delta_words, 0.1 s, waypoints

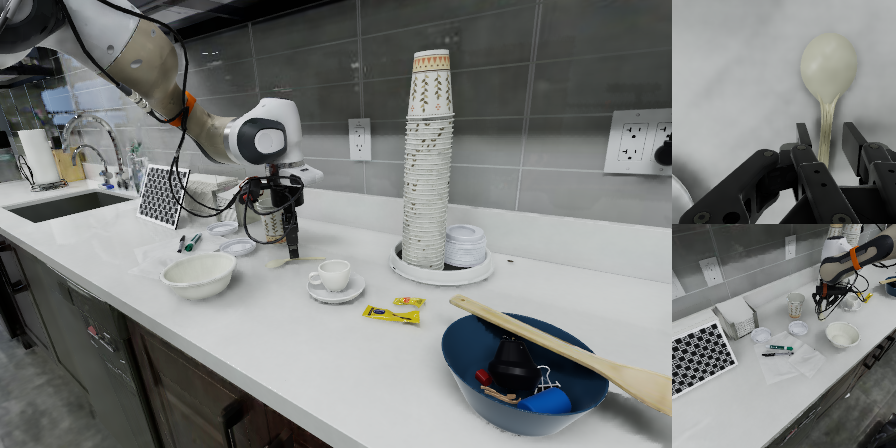R -125 328 769, -1 100 -3, -17 3 99, 29. Camera 361, -2 33 94, 100 6 0

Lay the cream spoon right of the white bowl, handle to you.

R right 4 down 12 away 7 tipaway 2 cw 1 close 1
